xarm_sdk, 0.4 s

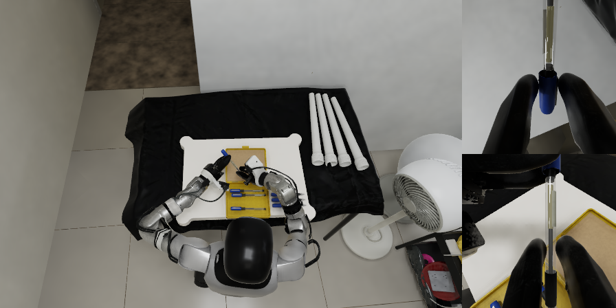R 336 28 195, 43 76 -48, 85 -52 -7, 7. L 368 83 229, 82 -57 -1, 32 47 -82, 16. Camera -119 39 1155, 48 3 -88, 10 -100 2
right.set_servo_cartesian([336.0, 27.8, 194.6, -171.6, -60.9, 51.0])
right.set_gripper_position(89)
left.set_servo_cartesian([368.0, 83.1, 229.1, -90.7, 34.5, -125.3])
left.set_gripper_position(192)

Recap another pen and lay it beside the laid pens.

right.set_servo_cartesian([336.2, 27.5, 194.5, -171.8, -60.9, 51.0])
right.set_gripper_position(0)
left.set_servo_cartesian([366.1, 81.7, 225.7, -91.1, 34.1, -125.8])
left.set_gripper_position(0)
